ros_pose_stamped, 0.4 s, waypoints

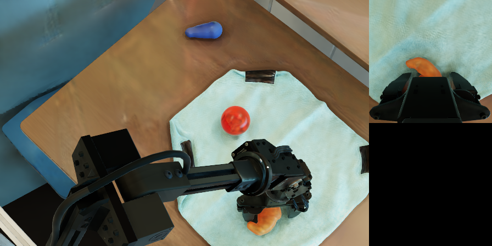R 301 -123 17, -1 0 -100, 75 -66 -1, 51. Camera 41 -200 851, 30 28 -91, 69 -73 0
pose: {position: {x: 0.3014, y: -0.1228, z: 0.0166}, orientation: {x: -0.912, y: -0.410, z: 0.005, w: 0.003}}
gripper: {position: 0.0511}

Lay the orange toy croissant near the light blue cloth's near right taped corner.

pose: {position: {x: 0.3016, y: -0.1224, z: 0.0742}, orientation: {x: -0.912, y: -0.411, z: 0.002, w: 0.000}}
gripper: {position: 0.0517}
